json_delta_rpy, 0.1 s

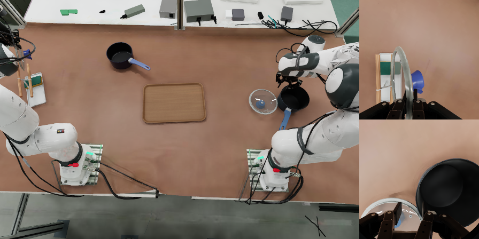R 417 -619 125, -7 -6 -100, -51 -86 9, 41. L 517 841 296, 4 -7 -100, 39 -92 8, 11. Camera -224 -22 1153, 38 0 -93, 2 -100 1

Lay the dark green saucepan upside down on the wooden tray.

{"right": {"rotation": {"roll": 0.2, "pitch": -0.1, "yaw": 0.1}}, "left": {"rotation": {"roll": -0.1, "pitch": 0.1, "yaw": -0.1}, "grip": 0.00}}
